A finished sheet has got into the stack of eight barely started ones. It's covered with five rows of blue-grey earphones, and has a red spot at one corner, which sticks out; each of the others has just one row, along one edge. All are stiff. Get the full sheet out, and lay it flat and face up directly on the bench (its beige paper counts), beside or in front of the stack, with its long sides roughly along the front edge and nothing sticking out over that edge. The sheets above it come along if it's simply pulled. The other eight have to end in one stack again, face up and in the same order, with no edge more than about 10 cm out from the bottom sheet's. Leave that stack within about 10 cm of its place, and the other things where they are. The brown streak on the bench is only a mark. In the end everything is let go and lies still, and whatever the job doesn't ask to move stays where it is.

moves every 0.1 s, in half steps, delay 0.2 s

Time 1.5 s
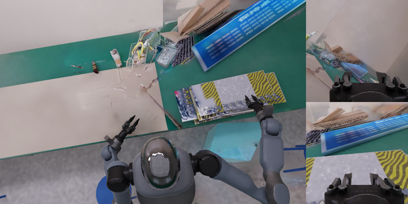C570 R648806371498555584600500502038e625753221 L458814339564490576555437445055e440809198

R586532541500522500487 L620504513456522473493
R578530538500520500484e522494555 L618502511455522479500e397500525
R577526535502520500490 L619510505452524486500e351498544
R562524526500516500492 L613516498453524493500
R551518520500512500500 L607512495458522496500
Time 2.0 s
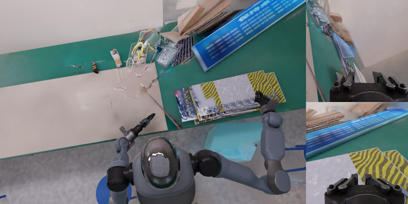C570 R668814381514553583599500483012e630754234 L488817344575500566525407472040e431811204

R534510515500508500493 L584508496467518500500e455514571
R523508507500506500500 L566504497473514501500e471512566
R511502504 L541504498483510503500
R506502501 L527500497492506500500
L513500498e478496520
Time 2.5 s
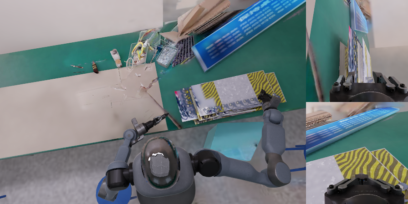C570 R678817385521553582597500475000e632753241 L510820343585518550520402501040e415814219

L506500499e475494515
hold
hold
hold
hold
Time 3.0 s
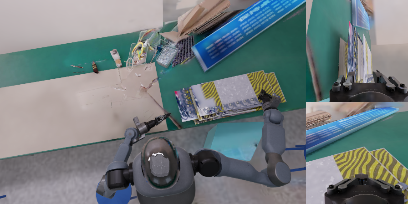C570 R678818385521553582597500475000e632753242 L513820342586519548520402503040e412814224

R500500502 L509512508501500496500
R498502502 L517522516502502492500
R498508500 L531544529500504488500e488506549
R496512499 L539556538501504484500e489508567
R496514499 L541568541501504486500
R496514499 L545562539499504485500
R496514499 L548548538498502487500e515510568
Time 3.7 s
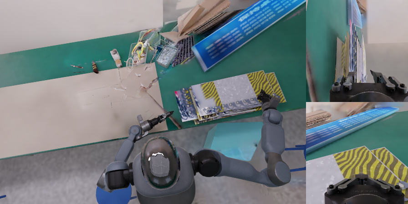C570 R677819386521553582597500475000e632753242 L520827349588508546509400500040e412816233

R496514499 L548540536500502492500e506504571
R496512499 L551526530
R496512499 L553514531
R498508500 L556506527e518502553
R498504500 L553506529e511498559
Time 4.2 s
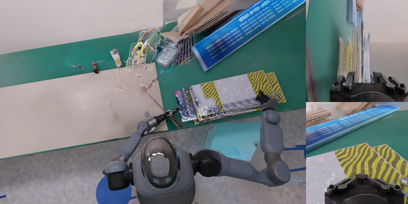C570 R676822385521553582597500475000e632754242 L531835357589500545500400500040e418819247

L552504527
L550502524
L535504517e506494542
L520506510e488490538
L507506505502500500460
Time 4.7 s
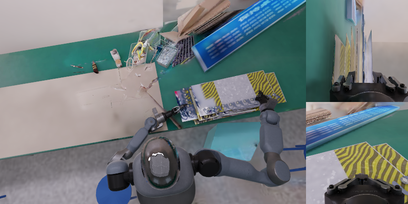C570 R676823385521553582597500475000e632754242 L546835365589500545500400500040e425819259

L504502501500500500460
L502504498500500502473
L502500498500500500492
L500500498500500500492
L500500498500500500492
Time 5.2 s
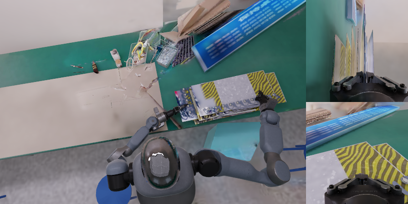C570 R676823385521553582597500475000e632754242 L548836366589500545500400500009e423818263

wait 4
R500502500 L494494499
L488486498500500502492
R498504500 L474470495499500506492
L464456495498500510492e444482505
R496504499 L462440497500500512492e439478508
R496506499 L466430497501502515492
R496512499 L464426497500500512492
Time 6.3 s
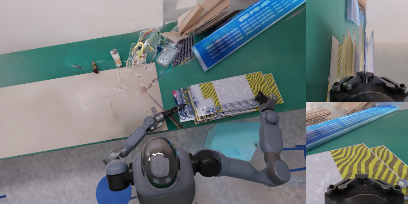C570 R676824385521553582597500475000e632754243 L543830364589505545505400502009e417816262

R498518498 L460428496500500512492
R500528498 L442444493500500508492
R503536496 L422458491503500507492
R502544492 L403474487
R501548486494500501500 L395482485
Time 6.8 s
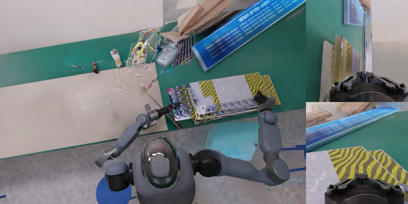C570 R675825387521551583597501475000e632754244 L531816362588516544515401504009e404810261

R498546479492500500500 L389490484
R499544475489500502500 L389490484
R499542475489500502500 L387490484
R499540475489500502500 L387490486e424424463
R499540475489500502500 L389492486e427416469
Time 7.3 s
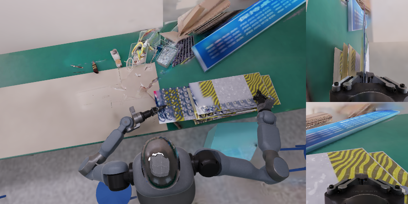C570 R675826389522549584597500475000e632755246 L504815356588516544516401504009e385799249

R499538475491500502500 L389492484
R499538475491500502500 L389494484500498498492
R501538476492500500500 L386494488
R501538476492500500500 L386494490e457414481
R501536476491502502500 L384494489e462414486
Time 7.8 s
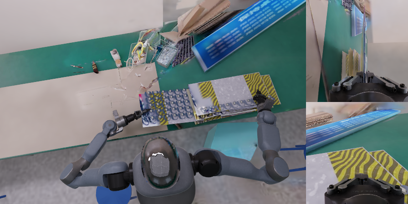C570 R675827389521549584597501475000e632755246 L476815350589516544516401503009e369779240

R503536476491502502500 L388494490
R503536476491500502500 L390496489
R503534476492500500500 L390496489
R503534476492502500500 L390498491
R503534476492502500500 L391498493500498498492
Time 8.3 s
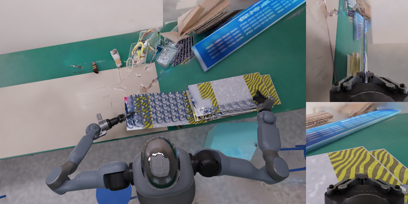C570 R675827389521549584597501476000e632755246 L449815345589516543516401503009e362760235

R504534478492502500500 L393498493
R504534478491502502500 L399496496
R504530478492502500500 L407490498
R504530478492502500500 L432488503
R504530478492502500500 L454492505
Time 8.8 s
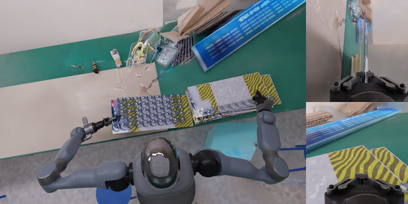C570 R674828388521550584597501476000e632755246 L424817340589515543515401504010e358745240

R506530479492500500500 L480488506
R506530479492500500500 L495488507
R506530479492502500500 L501488506
R504530478492502500500 L501488506
R504530478492502500500 L501488506
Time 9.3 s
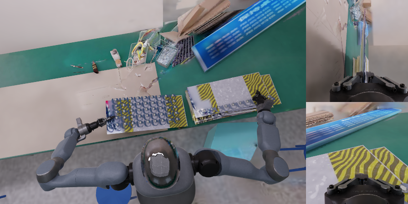C570 R674828388521550584597501476000e632755246 L416817340588516544516401504009e358742242

R506530479492502500500 L499492504
R506530479492502500500 L500496502
R504530478492502500500
R504530478494502501500
R504530478494502501500
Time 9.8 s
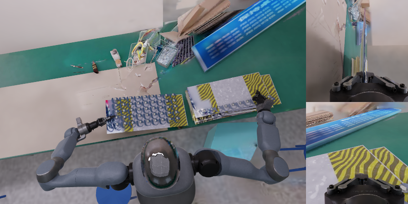C570 R674828388521550584597500476000e632755246 L416816340588515544515401503009e358742242

R504530478492500500500
R504530478492500500500
R506530479492502500500
R506530479491502502500
R504530478491502502500
R506530479494502501500
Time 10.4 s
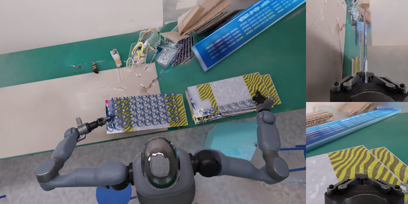C570 R674828388521550584597500476000e632755246 L416816340588515544515401503009e358742242

R506530479494502501500
R504530478494502501500
R504530478492500500500
R504530478492500500500
R506514479492502500500 L496506507
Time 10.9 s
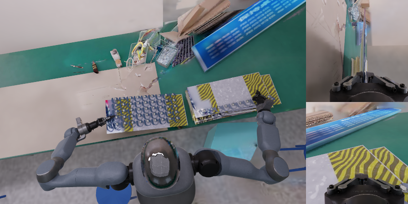C570 R674828388521550584597501476000e632755245 L416816340588515544515401503009e358742243

R506500479492502500500 L493514515
R502474478496502501514 L486530530
R499448484498500500509 L478542539
R491432474500498500540 L473548544
R486434458500498500537 L471550545500500500492
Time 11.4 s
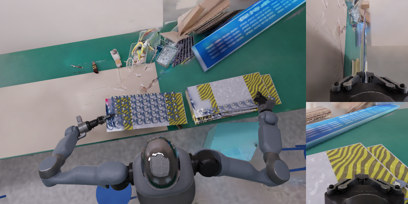C570 R675825385522553582597500474005e631754241 L415819345589514544514401503009e358745248

R485448444500500500540 L470550547
R481452443502500500540 L470552547
R484466458500498500540 L471552533
R489480475500498500540 L477550524
R494490491500500500526 L484550509500498500492
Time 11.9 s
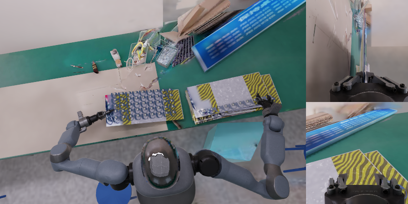C570 R673811373521553582597500474069e627755228 L409830357589512544512401502009e362755265

R497500493498500500513 L492550500
Re504482501 L494532497500500502514
Re506480501 L496512499500500502507
L498506500498500510521
L500508500497500518516
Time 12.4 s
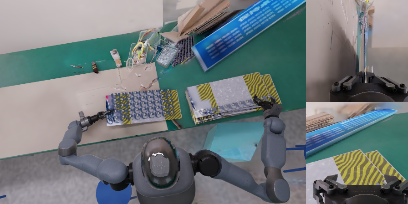C570 R671809371521553582597500475102e626754224 L408839359589511544512401502014e366762271

L502508500499500526523e479448482
L504516499497500534515e478442477
L507522495495502534518
L507522495496502530511
Re504486503 L505526495496502530514
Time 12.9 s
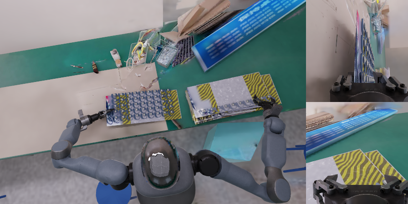C570 R671809371521554582597500475102e627752225 L407842360584532545533406506044e362753267

Re504484503 L503526496498502530509
L502520498499502524509
L502514498498500518505
L500508498498500510500
Le501490506
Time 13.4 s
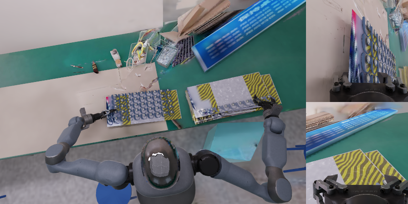C570 R671809371521554582597500475102e627751225 L407848360574552543555417508062e360747262

L498502498e500492508
L496504499
L496506499
L496506497
L496504497
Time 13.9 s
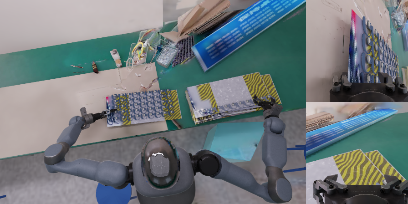C570 R671809371521554582597500475102e627751225 L408848360573554542556418508064e360745262

L498504500
hold
hold
L488500498
L476500497
L454500495
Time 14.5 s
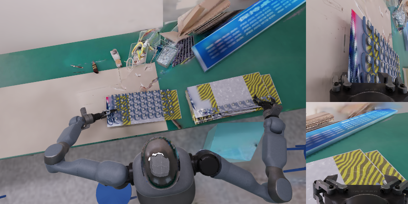C570 R671809371521554582597500475102e627751225 L407849359572554542557418508064e360745262

L440502494
L436496494
L440488494
L450456496500498500519
L454430497502498500519
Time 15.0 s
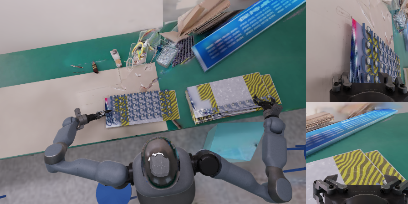C570 R671809371521554582597500475102e627751225 L396848358573554542557418508064e360744262

L465412499502500498528e495442485
L476412499500500498519e500418510
L482434500500500500517
L488460500500502502509
L499484496498502500505
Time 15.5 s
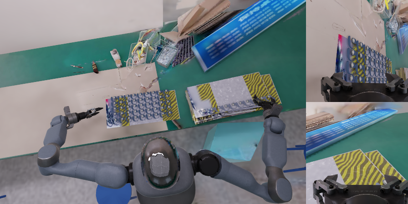C570 R671809371521554582597500475102e627751225 L386830357572554543556418508097e359733260

L502494498
L502502498
hold
hold
hold
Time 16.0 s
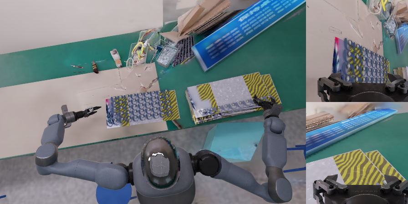C570 R671809371521554582597500475102e627751225 L385826357573554543557418507103e359729260

hold
hold
hold
hold
hold
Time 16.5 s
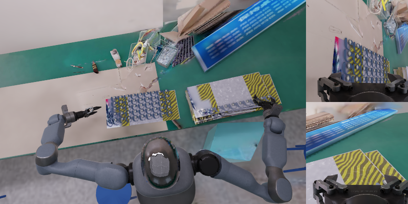C570 R671809371521554582597500475102e627751225 L385826357573554542557418508103e359729260

hold
hold
hold
hold
hold
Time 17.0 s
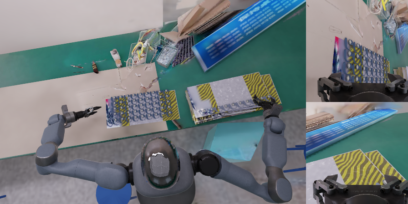C570 R671809371521554582597500475102e627751225 L385826357573554542557418508103e359729260

hold
hold
hold
hold
hold
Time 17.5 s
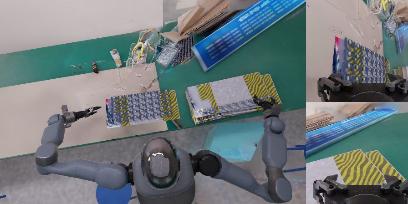C570 R671809371521554582597500475102e627751225 L385826357573554542557418508103e359729260

done
